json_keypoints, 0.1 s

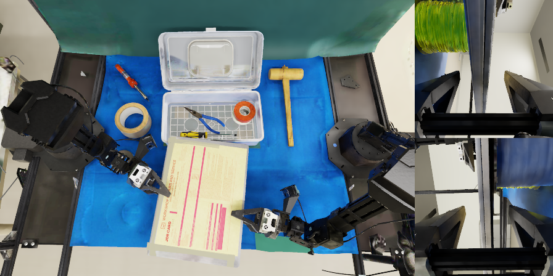R -221 -61 92, 25 97 0, 0 0 -100, 52. L -168 135 92, -49 -87 -1, 1 -1 100, 51. Camera -253 18 818, 33 1 -94, 2 -100 0
{"right": {"points": [-250.9, -176.7, 91.8, -220.8, -60.6, 128.1, -221.1, -60.4, 55.8]}, "left": {"points": [-109.1, 239.6, 93.0, -167.4, 134.4, 128.0, -168.1, 135.3, 56.6]}}

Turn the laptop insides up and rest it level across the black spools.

{"right": {"points": [-250.8, -178.4, 90.1, -219.9, -62.3, 126.5, -219.6, -62.7, 52.8]}, "left": {"points": [-108.9, 239.7, 92.6, -168.5, 135.1, 128.3, -168.5, 136.0, 54.5]}}
